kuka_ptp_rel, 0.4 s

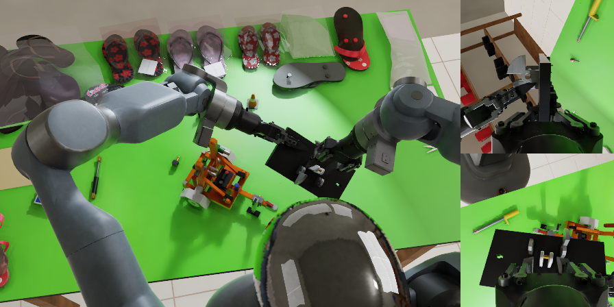R joints -113 -16 84 125 8 19 -59, 353 -167 246, 12 38 -92, 39 83 40, 37. L joints -48 -74 107 -80 50 -29 -54, 406 -148 258, -39 -83 -40, 56 13 -82, 12. Camera -38 104 1206, 43 -8 -90, -18 -98 0

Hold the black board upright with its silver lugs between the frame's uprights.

R: PTP_REL {A1 4.65, A2 2.29, A3 2.46, A4 -0.56, A5 6.04, A6 1.92, A7 -6.74}
R: GRIP(37.7)
L: GRIP(0.0)
